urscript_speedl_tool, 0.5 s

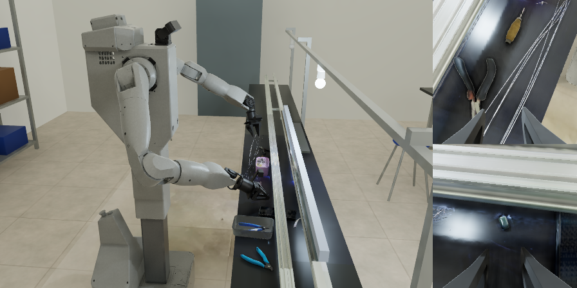R 233 843 1591, 87 49 5, 6 -1 -100, 33. L 249 771 2281, 18 85 -50, -95 1 -32, 37. Base. Head 0 57. Camera 880, 0 34 94, 100 0 0

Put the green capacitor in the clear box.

speedl(in_tool([-0.020, 0.005, 0.023, -0.01, -0.03, 0.00]), a=5) # right
rq_move(161) # right
speedl(in_tool([0.000, 0.000, 0.000, 0.00, 0.00, 0.00]), a=5) # left
rq_move(148) # left
set_base([0.000, 0.000, 0.000])
set_head([0.00, 0.00])
